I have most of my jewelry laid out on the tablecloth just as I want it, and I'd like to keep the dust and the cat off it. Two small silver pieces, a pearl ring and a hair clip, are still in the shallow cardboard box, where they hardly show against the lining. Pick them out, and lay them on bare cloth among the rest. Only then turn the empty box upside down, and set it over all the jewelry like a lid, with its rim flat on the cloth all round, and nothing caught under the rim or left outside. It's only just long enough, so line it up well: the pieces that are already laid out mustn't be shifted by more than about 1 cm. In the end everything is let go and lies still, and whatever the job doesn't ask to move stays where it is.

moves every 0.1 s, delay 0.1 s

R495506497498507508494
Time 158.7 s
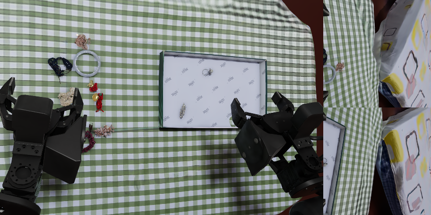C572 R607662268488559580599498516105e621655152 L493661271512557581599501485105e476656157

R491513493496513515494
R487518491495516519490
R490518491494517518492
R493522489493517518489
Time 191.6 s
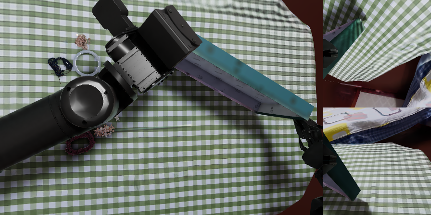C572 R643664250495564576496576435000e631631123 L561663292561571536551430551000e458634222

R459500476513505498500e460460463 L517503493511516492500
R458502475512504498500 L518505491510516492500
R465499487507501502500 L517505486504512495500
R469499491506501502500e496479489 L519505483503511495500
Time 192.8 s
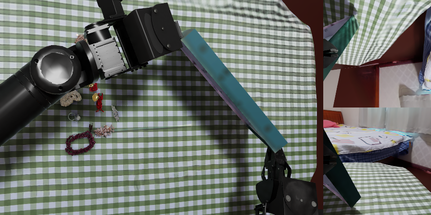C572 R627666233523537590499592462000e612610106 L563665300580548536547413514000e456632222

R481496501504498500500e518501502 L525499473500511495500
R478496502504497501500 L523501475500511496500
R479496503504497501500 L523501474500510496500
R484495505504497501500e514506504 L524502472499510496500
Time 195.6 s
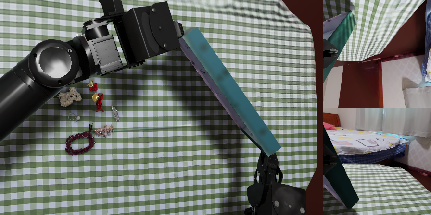C572 R624668231526534590500593464000e617611106 L564665301583544535544410508000e457632223

R487492508503496501500 L523502469497509498500
R487492508503496501500 L523502469497509498500
R488492507503496501500 L523501469497509497500
R487492507503496502500 L524501470498509497500
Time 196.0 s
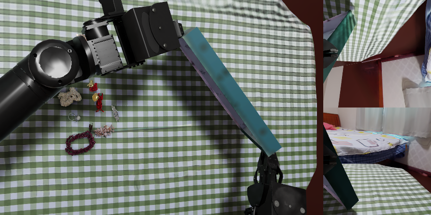C572 R624668231526534590500593464000e617611106 L564665301583544535544411508000e457632223

R487492507503496502500 L524501470498509497500
R487492507503496501500 L523502469497509498500
R487492507503496501500 L523502469497509498500
R487492507503496501500 L523501469498509497500
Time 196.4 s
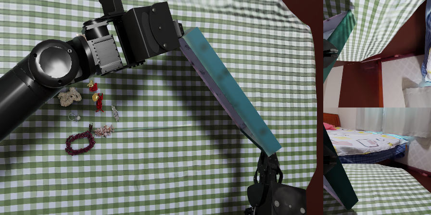C572 R624668231526534590500593464000e617611106 L564665301583544535544411508000e457632223

R488493507503496502500 L524501470498509497500
R487493507503496502500 L523502469497509497500
R487493507503496501500 L523502469497509498500
R487492507503496501500 L523502469497509498500
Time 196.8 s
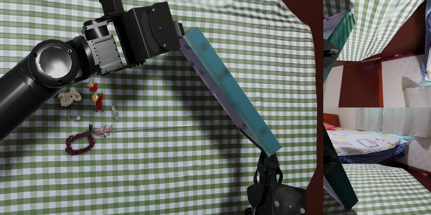C572 R624668231526534590500594465000e617611106 L564665301583544535544410508000e457631223

R487492507503496501500 L523501469497509497500
R488493507503496501500 L524501470498509497500
R487493507503496501500 L523501470498509497500
R487493507502496501500 L523502469497509497500
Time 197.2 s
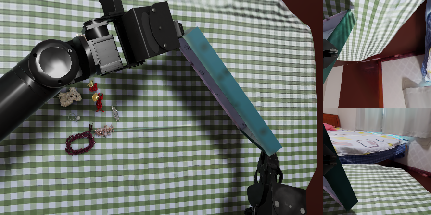C572 R624667231527534590500594465000e617611106 L564665301583543535544410508000e457632223

R487493507502496502500 L523502469497509498500
R487492508503496502500 L523502469497508498500
R487492508503496501500 L523502470498508497500
R487492508503496501500 L523501470498509497500
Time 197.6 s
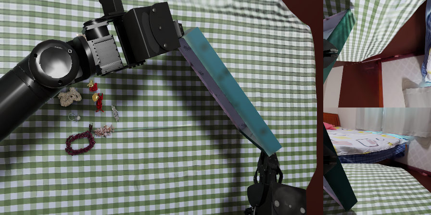C572 R624668231527534590500593464000e617611106 L564665301583544535544411508000e457632223

R487492507503496502500 L523501469497509497500
R487493507503496502500 L523501469497509498500
R487492508503496501500 L523502469497509498500
R487492508503496501500 L523501470498509497500
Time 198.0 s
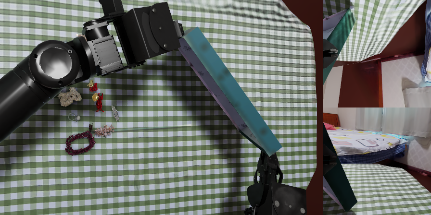C572 R624668231527534590500593464000e617611106 L564665301583544535544411508000e457632223

R487492507503496501500 L523501470498509497500
R487492507503496502500 L523501470497509498500
R487493508503496502500 L523502470497509498500
R487493508503496501500 L523501470498509497500
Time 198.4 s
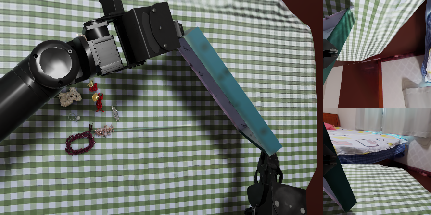C572 R624668231527534590500593464000e617611106 L564665301583544535544411508000e457632223

R487492508503496501500 L523501470498509497500
R487492507503496501500 L523502469497509498500
R487493507503496502500 L523502469497509498500
R487493507503496502500 L523501470498509497500
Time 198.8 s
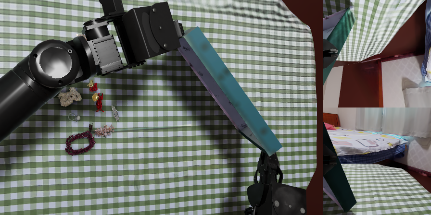C572 R624668231527534590500593464000e617611106 L564665301583544535544411508000e457632223

R487493507503496501500 L523501470498509497500
R487492507503496501500 L523502469497509497500
R487492507503496501500 L523502469497509498500
R487492508503496501500 L523502469497509498500
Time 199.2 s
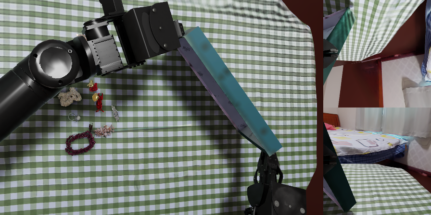C572 R624668231527534590500593464000e617611106 L564665301583544535544410508000e457632223

R487492507503496502500 L523502470497509497500
R487493507503496502500 L523501470498509497500
R487492508503496501500 L523501470498509497500
R500493516506499498500 L534506477501512494500
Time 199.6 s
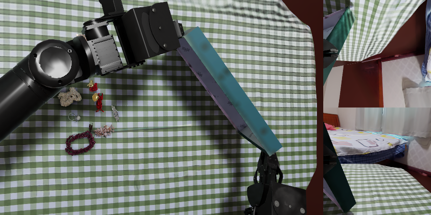C572 R624668231527534590500594465000e617612107 L564665301583544535544410508000e458632224

R512495525509502494500 L545512485504515491500
R510494524509502494500e512530516 L541514482502514493500
R506502523508498495500e526528520 L535520480501510495500
R503513525508493496500 L536525483503507493500
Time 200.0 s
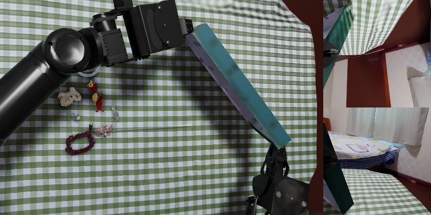C572 R632669235535526590505595471000e618619111 L571668305588534532537407498000e465632228

R498509519506494497500 L533518478500507495500
R485506508503495499500 L520519466497508498500
R474510500503495501500e511506508 L511520460497508498500
R467511493502495502500e512504506 L505522454497508498500
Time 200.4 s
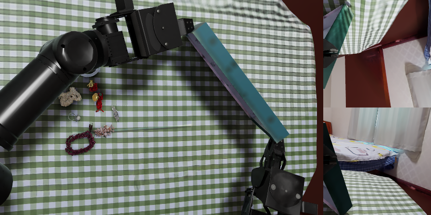C572 R635675238535520591510596475000e623625115 L573674306589530534533406495000e468634228

R463508492502494501500 L503515453497508498500
R470502498502495501500 L511507459497508498500
R473503498500496504500 L513509459496508499500e497510488
R473502497500495505500e511501504 L512510458495508500500e497509487
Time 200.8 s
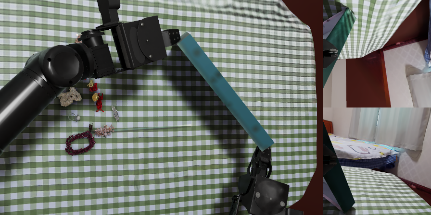C572 R629679233535521591510596474000e624625115 L567679301589530535534406495000e463636223

R472503497499495505500e515501505 L511511457494508501500
R476500502500495504500 L515509461495508500500
R478499503499496505500 L516508462494508500500
R479499503498496506500 L517508463493508501500
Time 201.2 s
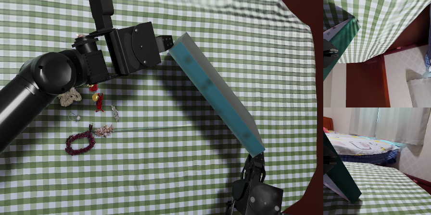C572 R625682229535526590506595471000e627625116 L563681298587535534537407498000e460637220

R480499502499496507500e511499503 L518508463494508501500
R481498502499496506500e513500505 L518507463494508501500
R482497504499495505500 L518507463493508501500
R482496506500496506500 L518506464494508500500
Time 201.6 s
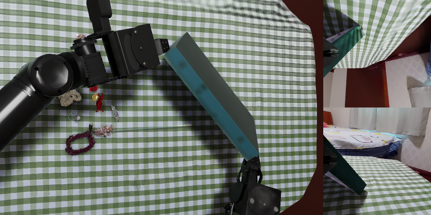C572 R623684227533533588501594465000e630624116 L561683296585541533542409503000e458636219

R482497505500496506500 L518506464494508500500
R482496505501496505500 L519505466495508499500
R484494507502496503500 L521503468496508498500
R484493508503496502500 L521502468496508498500
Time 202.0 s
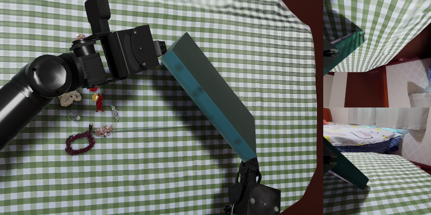C572 R622685226533536587497593462000e630623116 L560684295584544532545411506000e458636219

R485493508503495502500e504502503 L521502468496508497500
R486493508503495502500e505502503 L522501469497508497500
R486492509503496502500 L522501469497508497500
R486492509503496502500 L522501469497508497500
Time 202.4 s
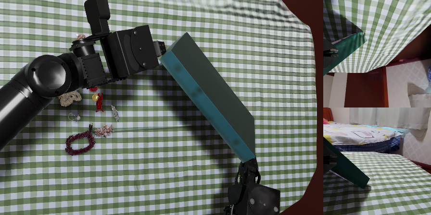C572 R622685226532537587497592462000e631623116 L560685295583545532545411506000e457636218

R486492509503496502500 L522501469497508497500
R486492509503496502500 L522501469497508497500
R486492509503496502500 L522501469497508497500
R486492509504496502500 L522501469497508497500
R486492509504496502500 L522501469497508497500
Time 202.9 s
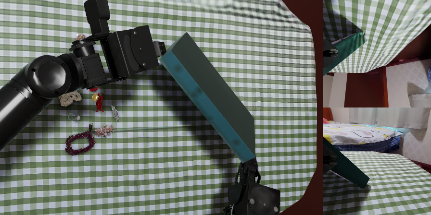C572 R622685226532537587497592462000e631623116 L560685294583545532545411506000e457636218

R486492509503496502500 L523501470497508497500
R486493509503496502500 L523501470497508497500
R487492509503496502500 L523501469497508497500
R487492509503496502500 L523501469497508497500
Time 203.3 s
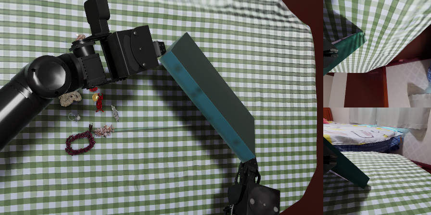C572 R622685226532537587497592462000e631623116 L560685294583545532545411506000e457636218

R480498504498497508500 L517507464492508502500
R476504496493498513500 L509513460488508507500
R475506492491498515500 L506514461487507509500
R477506492490498515500 L505515463486507509500
